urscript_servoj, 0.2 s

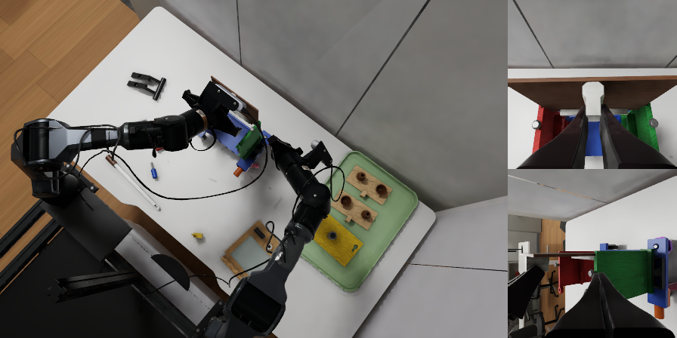R joints 5 109 -84 64 54 -20, 451 -100 251, 34 78 -53, 3 -57 -82, 0. L joints -43 111 -97 40 53 -61, 441 51 275, 71 2 -71, 3 -100 0, 12. Camera 204 -239 1191, 16 14 -98, 64 -77 0
servoj([0.0836, 1.9079, -1.4585, 1.1227, 0.9343, -0.3567]) # right
rq_move(255) # right
servoj([-0.7529, 1.9338, -1.6904, 0.6958, 0.9267, -1.0688]) # left
rq_move(225) # left

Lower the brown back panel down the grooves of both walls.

servoj([-0.7523, 1.9351, -1.6632, 0.7077, 0.9036, -1.0972]) # left
rq_move(255) # left
